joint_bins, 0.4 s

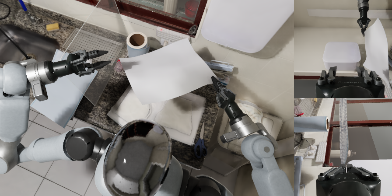R joints -129 11 105 142 7 4 -13, 407 -127 370, 71 70 -2, 2 0 100, 4. L joints 127 -35 -143 -129 -51 -25 56, 264 236 503, 62 -78 1, 0 0 -100, 54. Camera -45 -36 1076, 36 15 -92, 38 -92 0

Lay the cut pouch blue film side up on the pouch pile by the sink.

136 113 137 122 144 120 119 0 128 128 128 128 128 128 128 133
